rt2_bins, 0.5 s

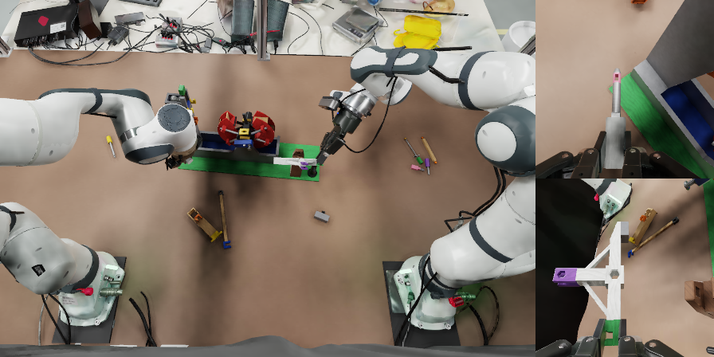R 324 -184 211, -67 53 -52, 65 9 -75, 16. L 347 249 164, 26 15 -95, 74 -66 10, 22. Camera -186 -5 1092, 45 -1 -90, 1 -100 2

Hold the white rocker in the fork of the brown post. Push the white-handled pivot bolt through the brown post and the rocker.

0 138 128 134 111 160 115 255 109 84 132 132 122 95 255
